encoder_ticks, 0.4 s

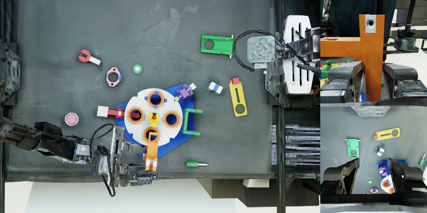R joints 1 -38 32 0 90 2, -6 -292 242, 0 10 -100, -100 1 0, 57. L joints -38 25 32 -37 -62 20, -237 -10 144, -12 -99 -1, -99 12 -1, 24. Camera -122 0 852, 3 -6 -100, 0 -100 6
2055,1611,2407,2053,3073,2071,57,1616,2333,2407,1627,1346,2272,24

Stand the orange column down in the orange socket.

2055,1611,2407,2053,3073,2071,58,1611,2337,2416,1629,1331,2265,0
